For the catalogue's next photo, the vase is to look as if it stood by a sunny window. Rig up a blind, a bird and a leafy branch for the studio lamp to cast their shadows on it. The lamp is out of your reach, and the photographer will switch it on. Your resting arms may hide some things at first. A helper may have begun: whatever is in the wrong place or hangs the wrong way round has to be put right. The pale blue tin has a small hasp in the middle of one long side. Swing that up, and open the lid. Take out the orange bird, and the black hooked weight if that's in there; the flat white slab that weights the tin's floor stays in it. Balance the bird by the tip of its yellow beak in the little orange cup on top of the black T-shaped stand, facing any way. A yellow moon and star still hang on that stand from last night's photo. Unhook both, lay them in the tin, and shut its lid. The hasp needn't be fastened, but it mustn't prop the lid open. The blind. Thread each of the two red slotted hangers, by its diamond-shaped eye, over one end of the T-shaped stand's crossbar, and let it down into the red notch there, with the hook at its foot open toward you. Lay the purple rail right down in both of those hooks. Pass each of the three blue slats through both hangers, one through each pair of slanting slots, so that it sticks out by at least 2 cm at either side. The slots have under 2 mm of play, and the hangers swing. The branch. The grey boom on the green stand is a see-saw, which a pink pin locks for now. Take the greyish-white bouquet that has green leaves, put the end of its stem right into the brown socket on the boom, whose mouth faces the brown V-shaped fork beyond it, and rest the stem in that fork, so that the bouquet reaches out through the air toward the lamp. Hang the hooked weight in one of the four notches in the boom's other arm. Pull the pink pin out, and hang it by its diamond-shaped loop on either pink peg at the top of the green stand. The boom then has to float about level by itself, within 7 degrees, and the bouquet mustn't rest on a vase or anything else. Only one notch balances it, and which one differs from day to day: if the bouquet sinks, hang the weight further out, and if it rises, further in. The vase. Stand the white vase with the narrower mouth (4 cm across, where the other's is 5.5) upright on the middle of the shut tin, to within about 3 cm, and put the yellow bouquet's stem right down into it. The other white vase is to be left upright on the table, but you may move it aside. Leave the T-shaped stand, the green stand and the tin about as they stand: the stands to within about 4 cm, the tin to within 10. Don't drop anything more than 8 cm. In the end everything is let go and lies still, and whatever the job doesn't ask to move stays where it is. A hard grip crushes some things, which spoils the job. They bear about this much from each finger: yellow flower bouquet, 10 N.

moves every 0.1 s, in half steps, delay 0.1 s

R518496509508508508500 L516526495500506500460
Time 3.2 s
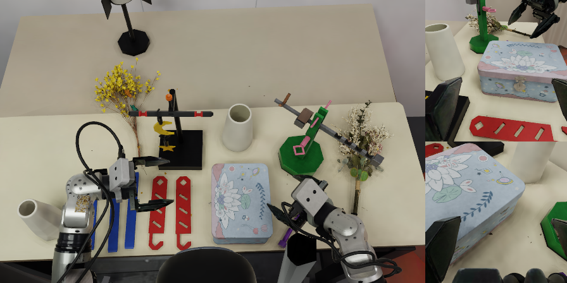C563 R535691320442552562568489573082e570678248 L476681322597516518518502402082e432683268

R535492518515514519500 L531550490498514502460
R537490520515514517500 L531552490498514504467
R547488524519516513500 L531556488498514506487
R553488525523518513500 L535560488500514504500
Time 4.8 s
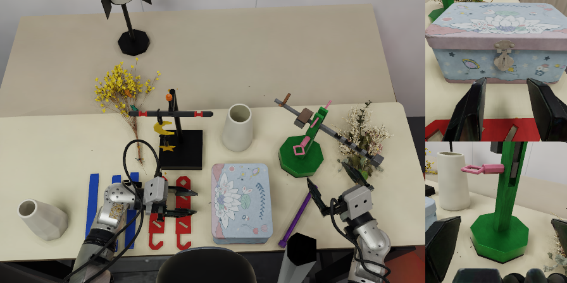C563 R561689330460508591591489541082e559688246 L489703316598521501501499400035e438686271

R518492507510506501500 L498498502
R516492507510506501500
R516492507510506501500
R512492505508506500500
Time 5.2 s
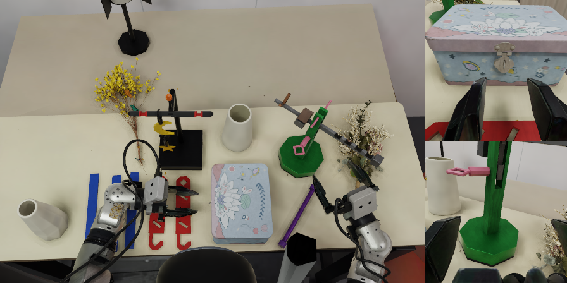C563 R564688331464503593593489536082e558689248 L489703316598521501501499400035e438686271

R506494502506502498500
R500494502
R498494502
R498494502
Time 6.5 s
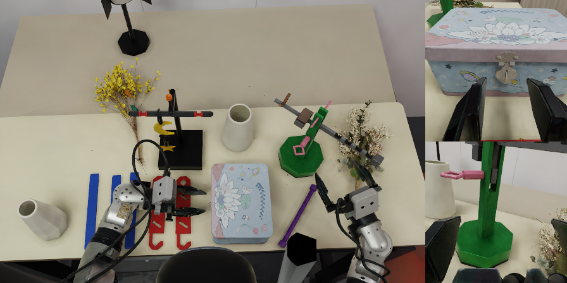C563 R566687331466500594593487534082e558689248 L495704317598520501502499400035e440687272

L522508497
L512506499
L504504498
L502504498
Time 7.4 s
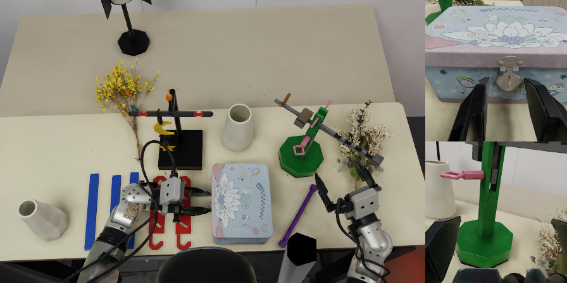C563 R566687331466500594593487534082e558689248 L498705317598521502502500400027e442688272

L502500498500500500487
L502500500500500500487
L502500498500500500494
L500500498500500500494
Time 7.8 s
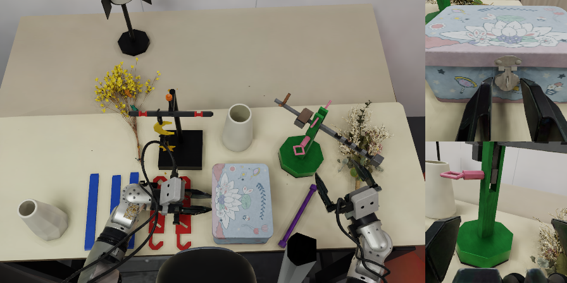C563 R566687331466500594593487534082e558689248 L498705317598521501501499400023e442688272

L500500500502500508494
L498500500501500516504
L498500500501500522500
L496500500501500524500
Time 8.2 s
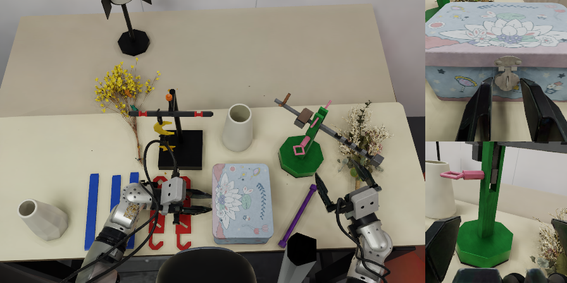C563 R566687331466500594593487534082e558689248 L498705317597526502502500400023e440687272

L496500500501500524500
L496500500501502524500
L496500500499500524500
L496500500499500526500
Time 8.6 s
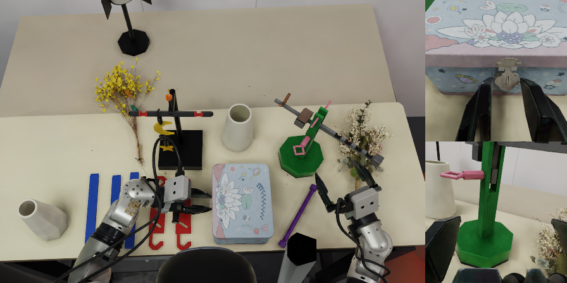C563 R566687331466500594593487534082e558689248 L497705317592539501502500400023e438685274

L496500500499500526500
L496500500499500526500
L496500500499500524500
L496500500499500524500
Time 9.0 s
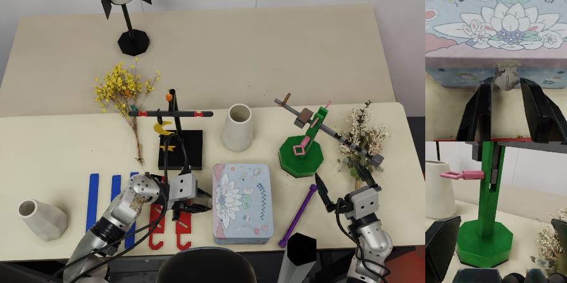C563 R566687331466500594593487534082e558689248 L497705317585553501501500400023e437682276

L494500500499500524500
L494500500499500524500
L494500500501498524500
L494500500499498524500
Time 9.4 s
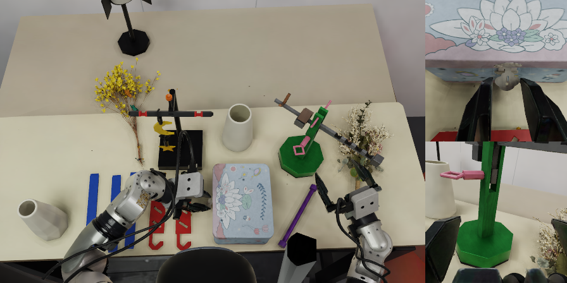C563 R566687331466500594593487534082e558689248 L496705317576565501501500400023e437679280

L494498500499500524500
L494498500499500524500
L494500500499498524500
L494500500499498524500
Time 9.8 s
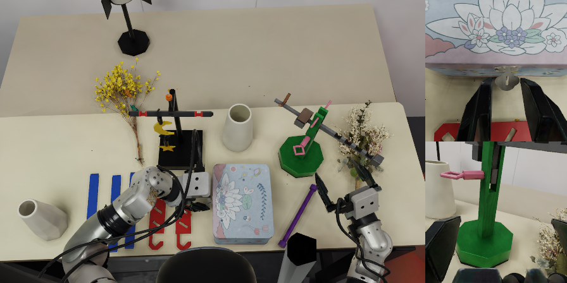C563 R566687331466500594593487534082e558689248 L496705317566575501501501400023e438675284

L494500500499500516500
L496500500500500508500
L496500500500500502514
L496500500498498502510
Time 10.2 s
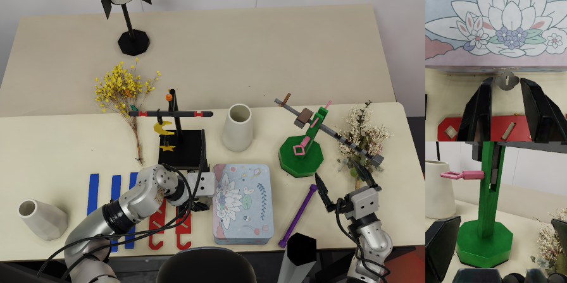C563 R566687331466500594593487534082e558689248 L496705316559580501500501400025e439673286

L496498504
L496498508
L498496508
L498496508
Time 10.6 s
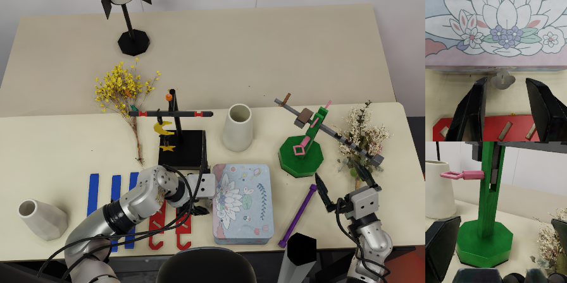C563 R566687331466500594593487534082e558689248 L496705316559581499500499400033e439673286

L500502506
L504508504
L504508502
L502506502
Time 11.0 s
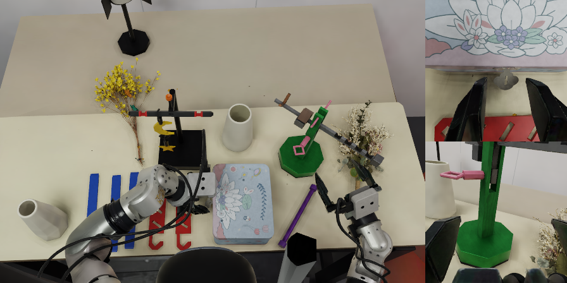C563 R566687331466500594593487534082e558689248 L496705316559581500501500400033e439673286

L500506500
L500506500500500500494
L500504498500502500494
L500504498500500500487
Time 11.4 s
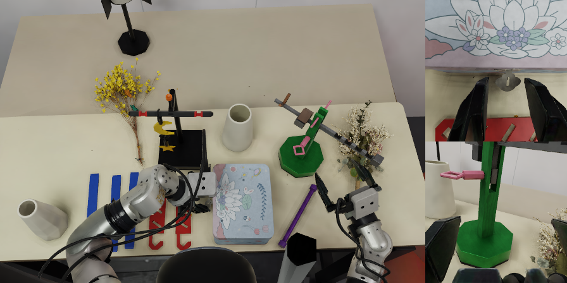C563 R566687331466500594593487534082e558689248 L496705317559581500501500400029e440674286

L500504498500500500487
L500502500500500500487
L500502500500500500494
L500502498500500500494
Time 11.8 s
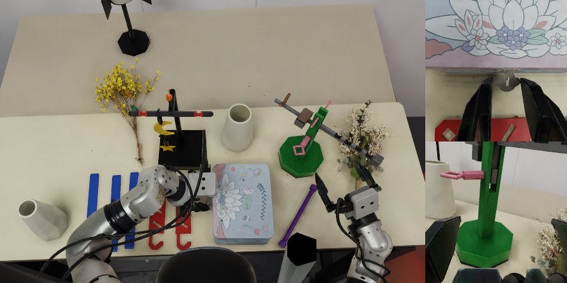C563 R566687331466500594593487534082e558689248 L496706317559580500501500400023e440674286

L500502500500500500494
L500502500500500500504
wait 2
L500478498500500504500
L500454498500500506500
L506436498500500508500
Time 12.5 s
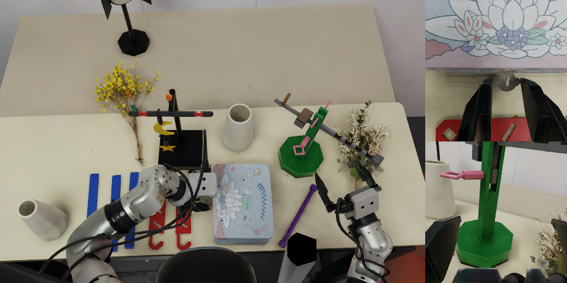C563 R566687331466500594593487534082e558689248 L496704317558581501500500400023e440673287

L512430499500500506500
L518430499500500506500
L524434499500500506500
L532440498
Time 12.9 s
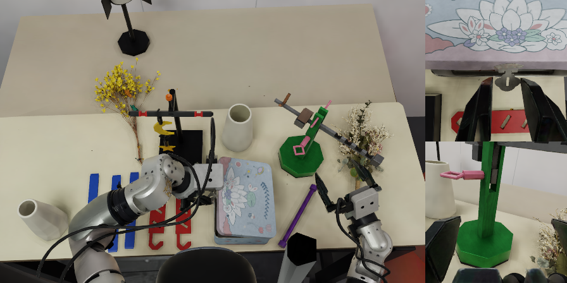C563 R566687331466500594593487534082e558689248 L499693317554584501500501400023e443666292

L536444498
L546452500499500482514
L554460501498500466514
L562454501498498458509
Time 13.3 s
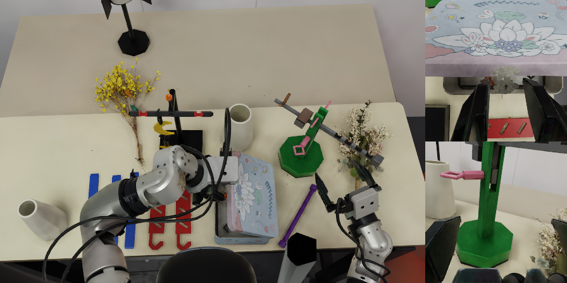C563 R566687331466500594593487534082e558689248 L506685316557582500500500400031e449661297

L570444504502500460500
L574446504502500462500
L572454504502498464500
L570464504502498466500
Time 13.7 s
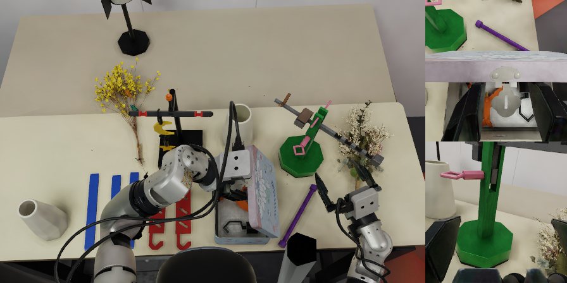C563 R566687331466500594593487534082e558689248 L519678316575566499500499400036e456666297

L560470505503498472500
L550476509503498478500
L528482507503500486500
L524488505503500488500
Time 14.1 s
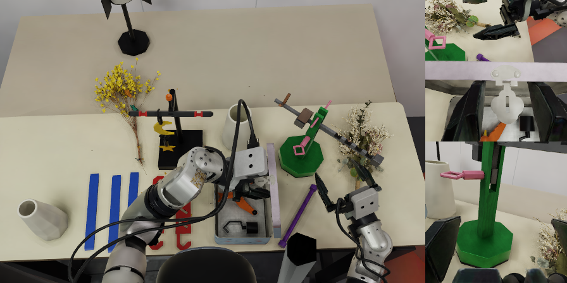C563 R566687331466500594593487534082e558689248 L529674316584554500501499400036e464671296

L524490501503500488500
L526492501503500488500
L522490501502502490500
L520490501504502490500
